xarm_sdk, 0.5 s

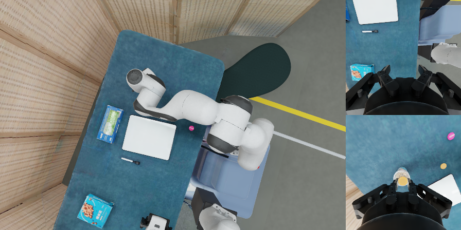R 619 -353 136, 0 0 -100, -89 46 0, 28. L 322 252 300, -3 -1 -100, -100 -1 3, 85. Camera 395 -194 1417, 2 -6 -100, -95 -32 0
right.set_servo_cartesian([619.1, -352.7, 136.0, 179.9, -0.1, -117.2])
right.set_gripper_position(277)
left.set_servo_cartesian([321.9, 252.1, 300.3, 178.1, -0.8, -89.5])
left.set_gripper_position(849)

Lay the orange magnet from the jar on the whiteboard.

right.set_servo_cartesian([619.4, -352.6, 171.4, 179.9, -0.1, -117.2])
right.set_gripper_position(0)
